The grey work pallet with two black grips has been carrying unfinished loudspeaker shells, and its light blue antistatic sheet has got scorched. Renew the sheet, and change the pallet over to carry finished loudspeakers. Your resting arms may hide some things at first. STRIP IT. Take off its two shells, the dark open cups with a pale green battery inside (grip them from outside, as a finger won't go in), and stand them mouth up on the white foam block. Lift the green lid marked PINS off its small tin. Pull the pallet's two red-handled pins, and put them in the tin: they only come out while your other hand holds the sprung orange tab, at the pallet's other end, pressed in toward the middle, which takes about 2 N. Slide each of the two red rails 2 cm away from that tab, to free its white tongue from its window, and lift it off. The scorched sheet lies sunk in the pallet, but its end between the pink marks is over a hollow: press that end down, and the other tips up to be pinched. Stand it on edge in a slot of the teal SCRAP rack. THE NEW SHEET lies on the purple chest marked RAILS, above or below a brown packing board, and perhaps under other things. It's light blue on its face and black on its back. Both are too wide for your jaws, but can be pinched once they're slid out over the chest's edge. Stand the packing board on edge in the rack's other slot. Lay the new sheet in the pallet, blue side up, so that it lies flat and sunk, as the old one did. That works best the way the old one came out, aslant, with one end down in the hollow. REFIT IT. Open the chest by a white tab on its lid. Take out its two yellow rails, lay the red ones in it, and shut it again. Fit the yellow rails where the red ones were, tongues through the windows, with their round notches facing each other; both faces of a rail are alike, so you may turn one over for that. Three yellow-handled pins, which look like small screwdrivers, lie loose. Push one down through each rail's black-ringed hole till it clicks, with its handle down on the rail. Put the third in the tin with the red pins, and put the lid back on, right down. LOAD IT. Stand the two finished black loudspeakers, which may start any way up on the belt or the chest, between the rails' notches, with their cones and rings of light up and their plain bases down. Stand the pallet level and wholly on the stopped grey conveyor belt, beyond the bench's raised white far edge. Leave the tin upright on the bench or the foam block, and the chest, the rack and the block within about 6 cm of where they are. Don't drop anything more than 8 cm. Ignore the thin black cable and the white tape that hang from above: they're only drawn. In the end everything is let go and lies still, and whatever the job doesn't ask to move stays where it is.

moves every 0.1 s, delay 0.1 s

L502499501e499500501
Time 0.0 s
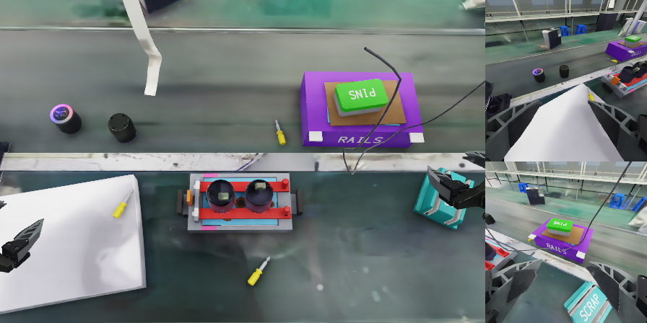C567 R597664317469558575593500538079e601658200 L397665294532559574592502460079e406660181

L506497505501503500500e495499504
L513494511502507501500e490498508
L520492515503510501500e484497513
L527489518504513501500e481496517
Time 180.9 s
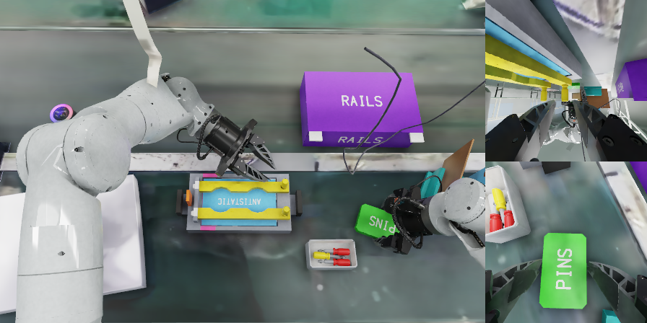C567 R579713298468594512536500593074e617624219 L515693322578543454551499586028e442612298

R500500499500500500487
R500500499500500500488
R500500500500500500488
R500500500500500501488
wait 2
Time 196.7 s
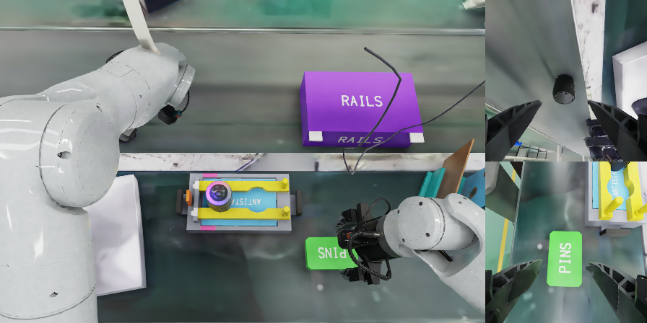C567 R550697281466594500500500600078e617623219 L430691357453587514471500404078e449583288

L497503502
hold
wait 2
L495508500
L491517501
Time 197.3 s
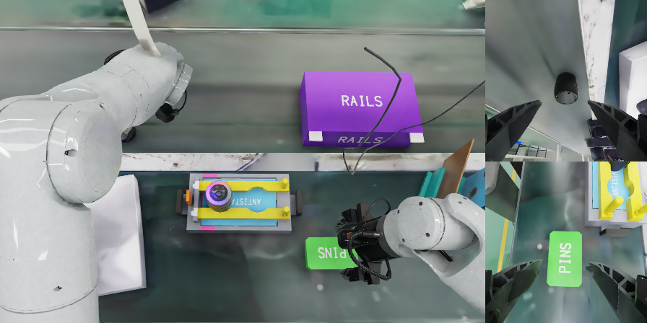C567 R550697281466594500500500600078e617623219 L429693358452587514471500404078e449586289

L486526501
L484530503
L485527503
L488522503
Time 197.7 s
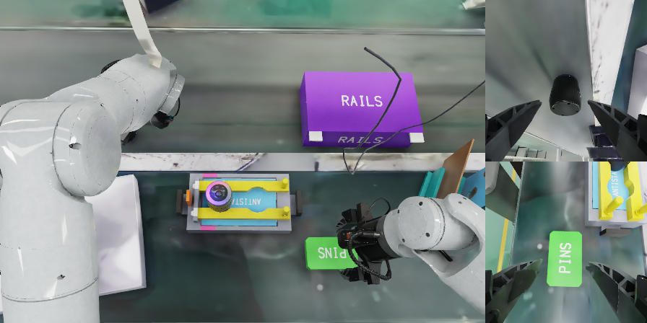C567 R550697281466594500500500600078e617623219 L424702359452587514471500404078e447591292

L494511502500500500468
L497504500500500500468
L500500501501500500480
L500500500501500500489
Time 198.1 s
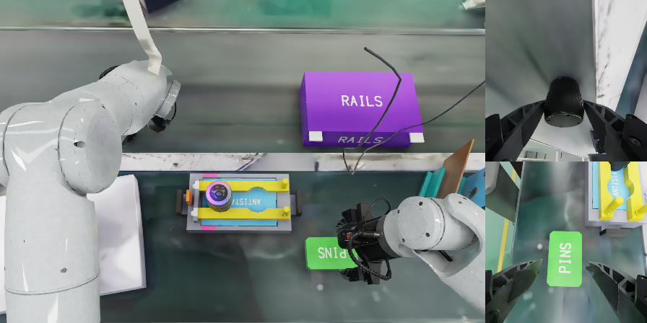C567 R550697281466594500500500600078e617623219 L421707360452587514471500404057e446595294

L500500500500500500489
L500500500500500500489
hold
hold
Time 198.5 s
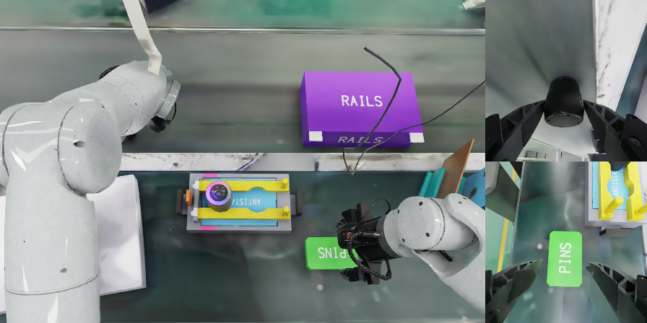C567 R550697281466594500500500600078e617623219 L421707360452586514471500404057e445594294

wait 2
R497494505499502504500 L500492500
R495489510498504509500 L500485500
R491475524496508519500 L512473496500501493490
R487464534494512527500 L523467490501501486490
R487456544493516531500 L542466484502502475490
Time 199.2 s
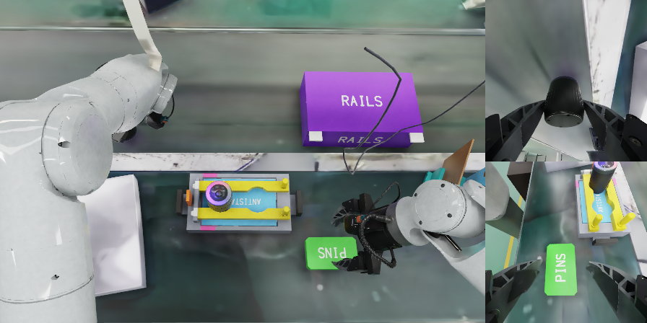C567 R545690286446584497507508599078e617623221 L424700358457589515471502404057e443588290

R485454546492517533500 L557471477502504468490
R486454546492516534500 L562472474502504465490
R485455544492516534500 L563473473502504465490
R486459541492515532500 L562472474502503465490
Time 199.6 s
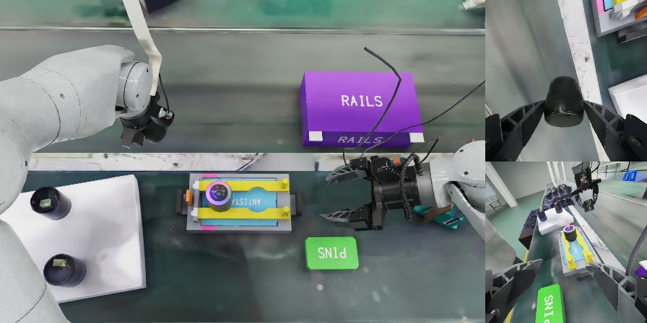C567 R537669304412548506521528593078e617622227 L446689350501598519471519406057e427575278

R487464537492513530500 L563472473502504465490
R491476526494509521500 L563472473502504465490
R494488515495506512500 L562473472501504465490
R496495506497503505500 L561473472501504465490
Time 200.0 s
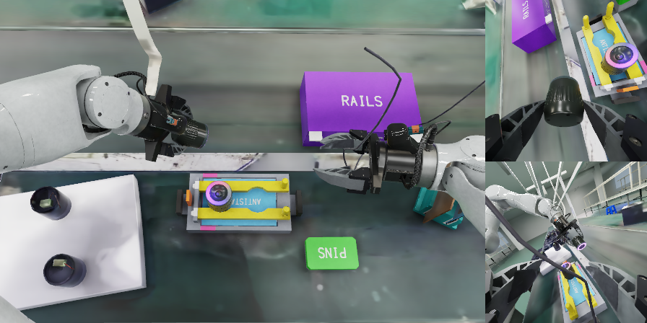C567 R532654317403514519523546586078e617622233 L472678340549584522480536409057e410576269

R498500501 L561473472501504465490
L561474471501504464490
L561474471501504465490
L554478472500504469490e499528520
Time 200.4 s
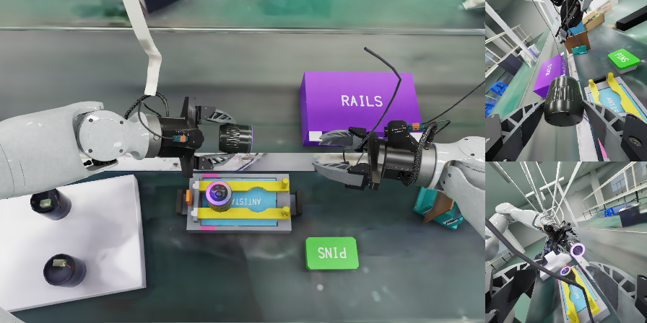C567 R532654318403512520523548585078e617622234 L497666331585548522497546411057e400586269

L551479473500504471490
L536487480500503480490
L524493486499502487490
L511495494499501493490
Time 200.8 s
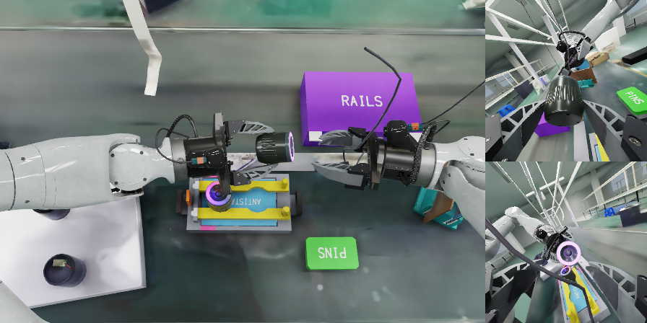C567 R532654318403512520523548585078e617622234 L514658323597515519510547412057e400595277

L504499497
hold
hold
hold
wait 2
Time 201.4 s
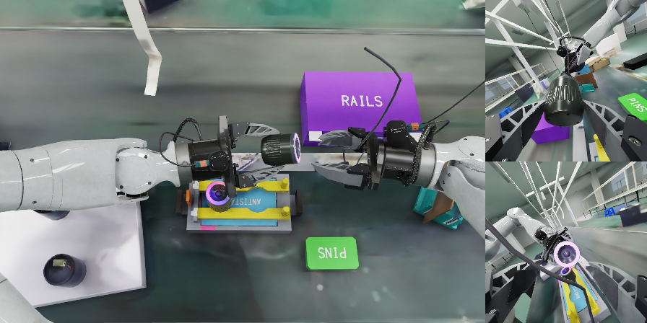C567 R532654318403512520523548585078e617622234 L516658322598512518511546412057e401598278

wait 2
R495501502
R489502503
R480504505
R473505507
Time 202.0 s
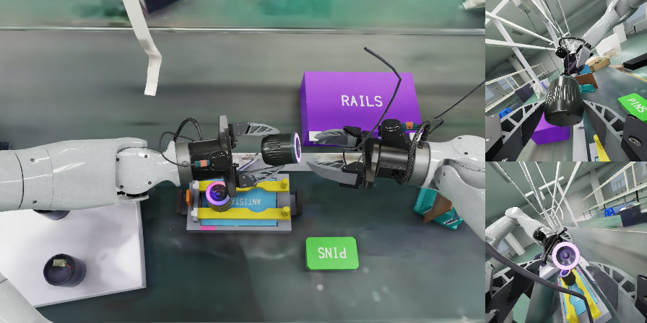C567 R529654319403512520524548584078e617622236 L516658322598511518511546412057e401598278

R472505506
R474504504
R481503503
R485502502
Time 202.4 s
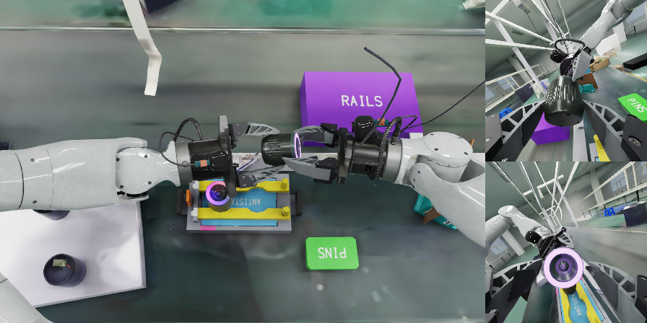C567 R518656322403512520523548584078e615621243 L516658322598511518511546412057e401598278

R492501501500499500467
R497500500500499500467
R500499500500500501480
R500499500500500501489
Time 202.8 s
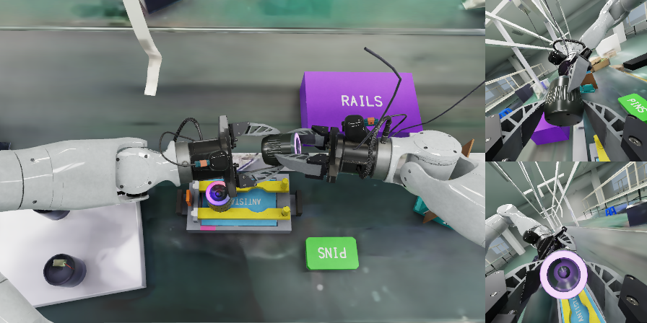C567 R515656322403512519523548585058e615621245 L516658322598511518511546412057e401598278

R500499500500500500489
R500499500500500500489
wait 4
L500500500500500501523
L500500500500500501523
